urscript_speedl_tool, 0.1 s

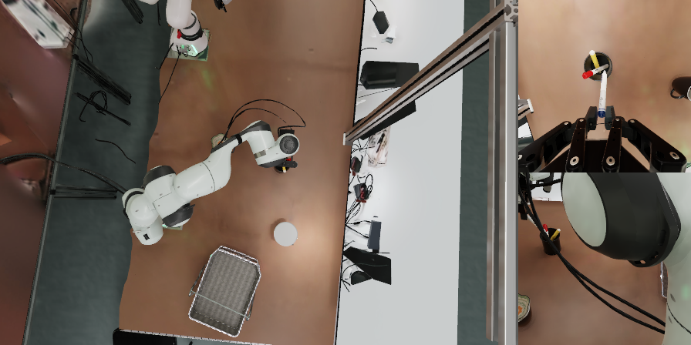R 118 1298 265, 1 99 13, -100 0 6, 13. Camera 1531, 0 100 10, 100 0 0

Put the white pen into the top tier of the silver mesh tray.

speedl(in_tool([0.079, 0.018, -0.054, -0.01, 0.13, 0.01]), a=5)
rq_move(255)
